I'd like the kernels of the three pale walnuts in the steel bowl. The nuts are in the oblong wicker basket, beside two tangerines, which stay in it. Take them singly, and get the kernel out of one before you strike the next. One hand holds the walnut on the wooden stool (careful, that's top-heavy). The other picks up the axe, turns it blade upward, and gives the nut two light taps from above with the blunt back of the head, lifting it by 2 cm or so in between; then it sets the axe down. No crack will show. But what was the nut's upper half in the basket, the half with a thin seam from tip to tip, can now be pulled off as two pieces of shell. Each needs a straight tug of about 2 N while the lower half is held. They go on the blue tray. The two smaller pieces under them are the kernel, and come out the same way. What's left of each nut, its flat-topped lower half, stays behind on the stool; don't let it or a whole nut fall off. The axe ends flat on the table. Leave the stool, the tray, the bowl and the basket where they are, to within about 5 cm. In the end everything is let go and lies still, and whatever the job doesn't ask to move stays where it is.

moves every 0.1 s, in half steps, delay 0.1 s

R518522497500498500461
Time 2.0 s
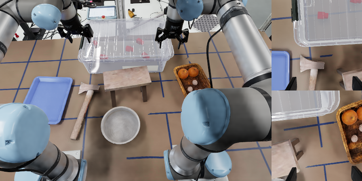C558 R541648400498600494600501493088 L431643406503599515600498498088

R536544494500498500461
R569582487502490502461
R597610483504484504490
R617634478506476506466
R629650474506472508482
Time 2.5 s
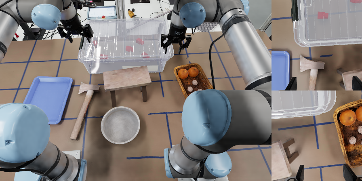C558 R548656399498600494600502496059 L431643406503599515600498498088

R636658473506468508500
R638662471506466508500
R638662471506466508500
R636658471506466508500
R623646474506472508500
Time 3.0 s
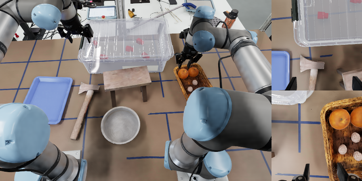C558 R568680395494600496599506513049 L431643406503599515600498498088

R613632476506476508500
R595614479504482506500
R579596482502488504500
R559572487502492502500
R545554490
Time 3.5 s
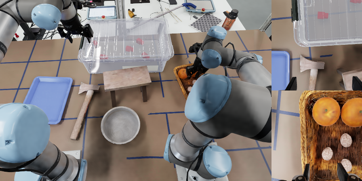C558 R584699392491600497596509525049 L431643406503599515600498498088

R528534493
R518520495
R510510499
R504506498
hold
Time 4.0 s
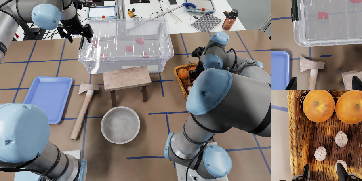C558 R588704391491600497596509526049 L431643406503599515600498498088

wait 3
R498522498492514496500
R496544498484530491500
R494568496477546485500
R492586496471556481500
R492592494473552483500
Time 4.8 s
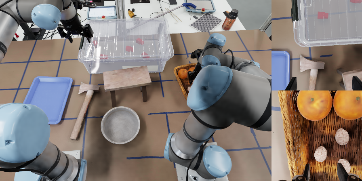C558 R588709390493599493598508516049 L431643406503599515600498498088

R492594494477542485500
R494584492485528489500
R496574492490516494500
R498560494496510496500
R498548492
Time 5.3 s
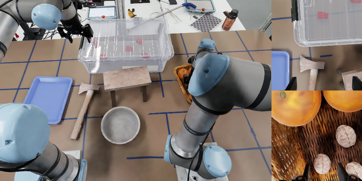C558 R587722389498599483600502495049 L431643406503599515600498498088

R498532494
R498520496
R498510498500500500460
R500504500500500500460
R500500500500500500460
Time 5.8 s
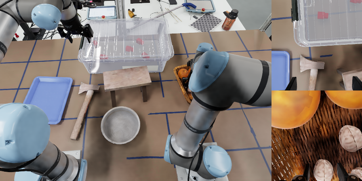C558 R587727388498598483600501493049 L431643406503599515600498498088

hold
R500498500500500500460
R500498500500500500469
R500498500500500500469
R500498500500500500469
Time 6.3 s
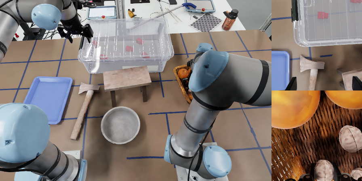C558 R587727388498598483600501493032 L431643406503599515600498498088

R500468506 L497524484500500500472
R499438512 L494546470498502500472
R495400516500498500490 L487586441496504502472
R491370522500496500490 L480616419494508502490
R455352516500486500490 L477644401490512501482
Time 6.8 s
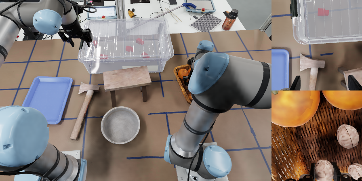C558 R587722389498598482600501493032 L430649403503599514600498497070

R423342510500476500490 L474660389488514503500
R384346502500458500490 L474670383486516503500
R356354495500444500490 L472674378486516503500
R334368490502432500490 L474672381486516503500
R321378485502424500490 L474670383486516503500
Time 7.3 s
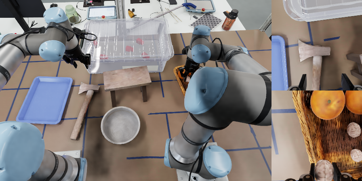C558 R574700390500598482600501508032 L427672387502600507600499490059

R313388483502420500490 L475654393488514503500
R307396482502418500490 L477640401490512503500
R303404480500418500490 L480618417492508504500
R299410480500416500490 L484598429496506502500
R295416480500416500490 L487574447
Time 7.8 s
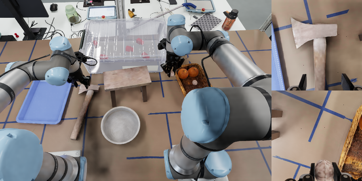C558 R547685388507598484588501548032 L423695371501600501599499484059

R293424478500416498490 L490554461
R291430477500416500490 L493534476
R289436475500416500490 L497520486
R287446475500418500490 L498510492
R285452475500420500490 L498504496
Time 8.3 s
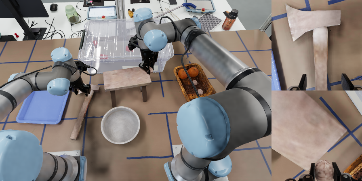C558 R516674385514598488560501580032 L422703366501600500598499482059

R291468475502430500490
R295480476502442500490
R323506479502458500490
R349530480500472500490
R395546487500484500490
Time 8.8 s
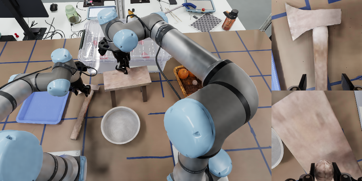C558 R485670382516598494529501596032 L422704365501600500598499482059

R432554491500490500490
R462542496
R480528497
R490516498
R496508498
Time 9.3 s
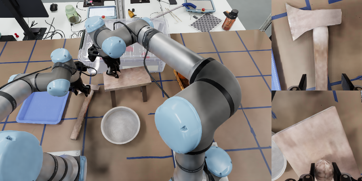C558 R475677381517598495524501597032 L422704365500600500598500482059

hold
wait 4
R498508500 L500530500
R498520500 L500560500
R500526500 L502596500
R500528500 L502622498498498500500
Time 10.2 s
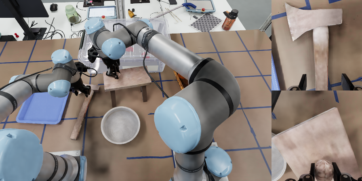C558 R475679381517598495524501597032 L422706365500600500598500482059

R500520500 L502624498
R500514500 L502620496
R500508500500502500514 L502600496
R500504500500502500512 L502580496
R500502500500502500512 L502560498
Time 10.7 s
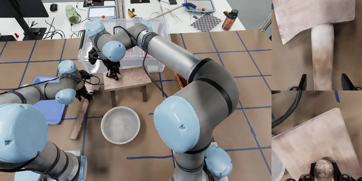C558 R474681381517598495524501597032 L422723365500600500599500483059

R500502500500500500512 L500546498
R500502500503500514512 L500530498
R498500502507500526500 L500518498
R498496502512500549500 L500510498
R496492504517500565500 L500506500
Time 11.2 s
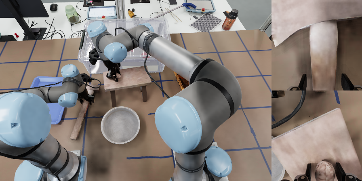C558 R474682381512599496524501597043 L422730365500600500599499483059

R496490502520500577500 L500504500500500500460
R496488502522500585500 L500502500500500500460
R496488502524500589500 L500502500500500500460
R496488502523500591500
R498488502523500591500 L500502498500500500460
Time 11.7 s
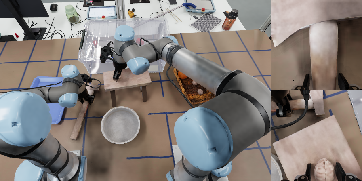C558 R474682381473596505524502597043 L422730365500600500599500483044

R498488502523500591500 L502502498500500500461
R498488500523500591500 L502502498500500500461
R500488500523500591500 L502502498500500500461
R500490498524500585500
R502490496522500579500
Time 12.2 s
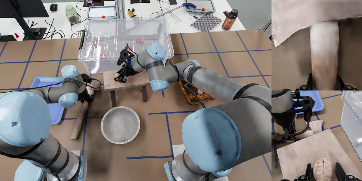C558 R473681382432572515524502597043 L422730365500600500599500483039

R502492496519500567500
R504494494515500557500
R504496494512500545500
R504496496508500532500
R502498498505500522500
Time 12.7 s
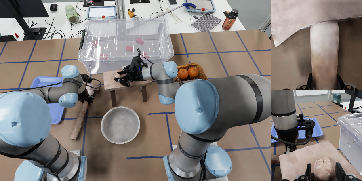C558 R473680381412543521523501597043 L422730365500600500599500483039

R502498498503500512500
R502500500502500506500
hold
hold
hold
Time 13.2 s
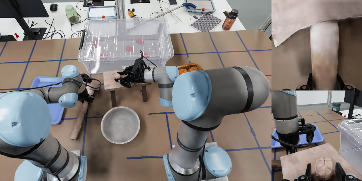C558 R473680381409536521523500597043 L422730365500600500599500483039

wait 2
L502466498
L502432498
L502378500
L502330506
L504300506502504502490
L506280506502506504490
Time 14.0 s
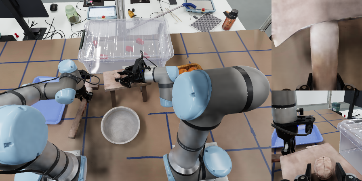C558 R473680381409536521523500597043 L422718365500600499599500483039

L508276508507524522490
L509278510512542537490
L509296514521558551490
L511312517529572562490
L511328521537578566490
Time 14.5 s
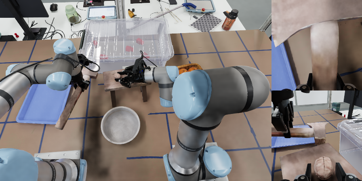C558 R473680381409536521523500597043 L423687367488599505594513469039

L513336523543582566490
R500500500500500500460 L517342529551582563490
R500500500500500500460 L520344531555582559490
R500500500500500500460 L526348531561582553490
L530348534566582549490
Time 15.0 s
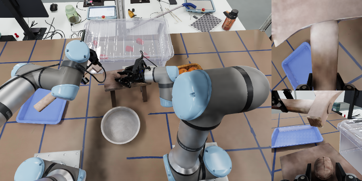C558 R473680381409536521523500597040 L425663371465586537564550442039

R500500500500500500464 L536350540570582544490
R500500500500500500469 L540352542574582538490
R500500500500500500469 L551362553578580532490
R500500500500500500469 L561372561581582524490
L570416572583580518490
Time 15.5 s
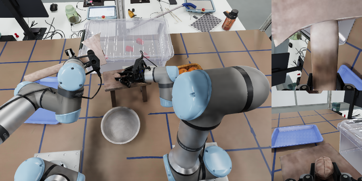C558 R473680381409536521523500597032 L431642378475559577525581447039

L576456576584580510490
L565502563572568506490
L554534549562558503490
L540556532552548501490
L531568524544542498490
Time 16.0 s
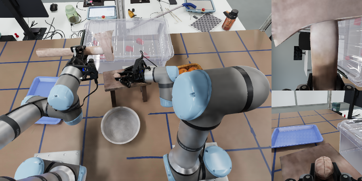C558 R473680381409536521523500597032 L441638389507524597507597476039

L523590515534532498490
L518608509526524497490
L512604505516516497490
L506594500510510499490
L504564498506506498490
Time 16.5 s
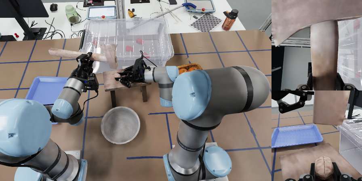C558 R473680381409536521523500597032 L445651391522507597505599491039

L502540498
L500520498
L500508500
hold
hold
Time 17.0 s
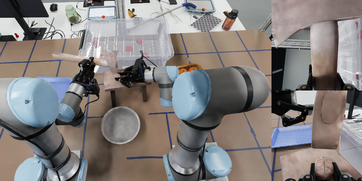C558 R473680381409536521523500597032 L445658391524505597506600493039

hold
hold
L500544498
L502588496
L502572496
L502544494
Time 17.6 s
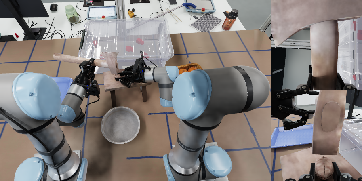C558 R473680381409536521523500597032 L445662391524505597506600493039

L500486496
L502442496
L502440498
L502448498
L502514498
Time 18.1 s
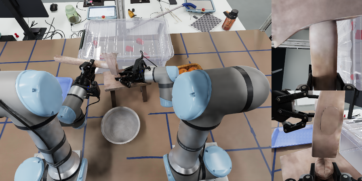C558 R473680381409536521523501597032 L445661391524505597506600493039

L502574498
L502568498
L502546498
L500490498
L500442498
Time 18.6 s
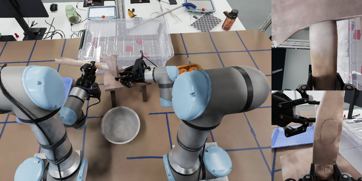C558 R473680381409536521523501597032 L445665391524505597506600494039

L500440498
L500450498
L500472498
L500488498
L500496500
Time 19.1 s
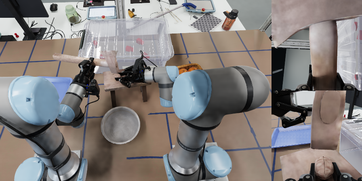C558 R473680381409536521523501597032 L445658391524505597506600493039

hold
hold
hold
hold
L500504500
L498470498494494502490
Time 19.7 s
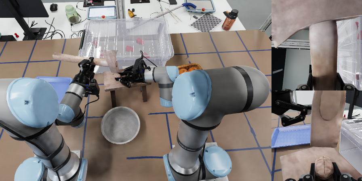C558 R473680381409536521523501597032 L445657391524505597506600493039

L494438496488488503490
L481424481470470506490
L468420466456454508490
L454448450442440507490
L445474437432430505490
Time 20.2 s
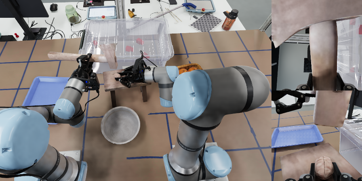C558 R473680381409536521523501597032 L443650390514516598505598483039

L441506431424424500490
L441526429422422494490
L445544431421418488490
L447554433421416482490
L451562435421414474490
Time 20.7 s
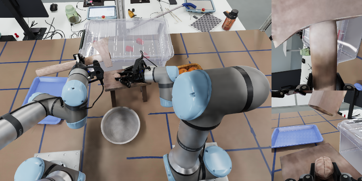C558 R473680381409536521523501597032 L436652383481551584519586452039

L455568440424412468490
L459574442426412460490
L461578444430410454490
L466582450434412449490
L470582454441412443490
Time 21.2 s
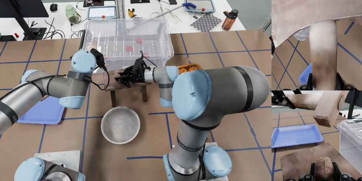C558 R473680381409536521523501597032 L430663375466582546556557440039

L476582459447414439490
L480584463453414436490
L482596467461418434490
L484610469469422434490
L481642471478442451490
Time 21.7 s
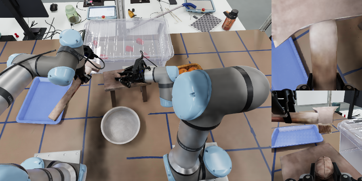C558 R473680381409536521523500597032 L426676370483598510591519462039

L482674469486460465490
L483694473491478482490
L485706475495488490490
L489694479496494496490
L491682484
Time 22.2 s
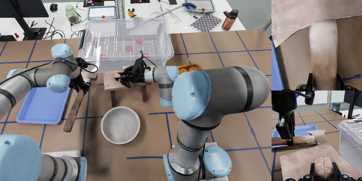C558 R473680381409536521523500597032 L423701367500600500598501481039

L495650488
L497624490
L498590492
L498566492
L500550494
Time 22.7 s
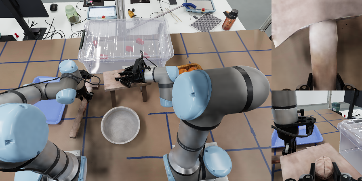C558 R473680381409536521523500597032 L422723366500600500598500482039

L500540494
L500528496
L500518496
L500512496
L500506496
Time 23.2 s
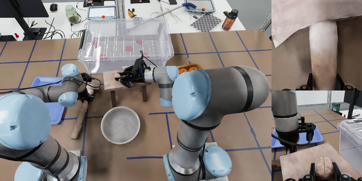C558 R473680381409536521523500597032 L422728366500600500598500482039

L500504496
L500502494
L500502494
L500502494
L500502496
L500502496
hold
L500500496500500500517
L500500496500500500517
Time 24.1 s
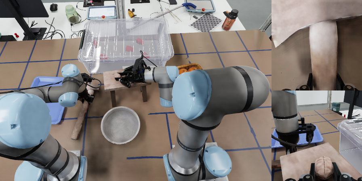C558 R473680381409536521523500597032 L422729365500600500598500482039

L500500498500500500517
L500498498500500500517
L500464500500500500517
L500432498
L506382500500500500491
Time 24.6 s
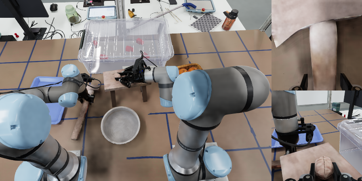C558 R473680381409536521523500597032 L422728365500600500598500482055

L510344502500502500491
L532316510500502500491
L551298515
L581298522500504500500
L603300527
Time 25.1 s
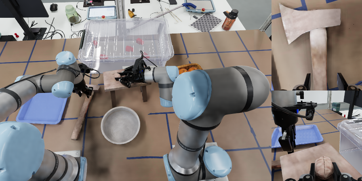C558 R473680381409536521523500597032 L425706367500600500598500481046

L628312534500506500500
L646322539500506500500
L660340544500506500500
L670356547500506500500
L668380546
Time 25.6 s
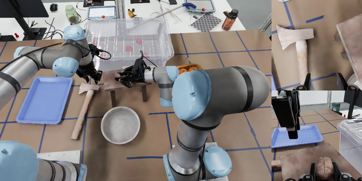C558 R473680381409536521523500597032 L444678373500600500598500479046

L662400544
L642426539498504500500
L624446534
L597470525
L573486520
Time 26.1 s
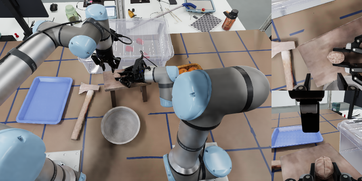C558 R473680381409536521523500597032 L466664380500600500597500477046

L548496510
L528500505
L516502501
L508502500
L504502498
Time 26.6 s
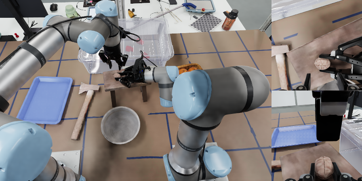C558 R473680381409536521523500597032 L473663382500600500597500476046

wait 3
L500526498
L500552500
L500574500
L498586500
L498580500
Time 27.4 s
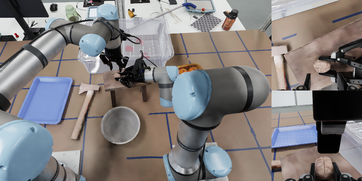C558 R473680381409536521523500597032 L474667382500600500597500476046

L498570500
L498556500
L498544500
L498530500
L498518500
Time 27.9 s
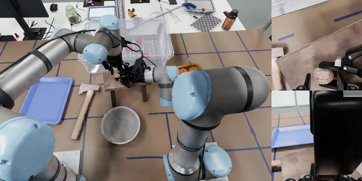C558 R473680381409536521523500597032 L474677382500600500597500476046

L498510500500498500494
L498504500500498500494
L498502500500498500460
L498500500500500500460
L498500500500500500460
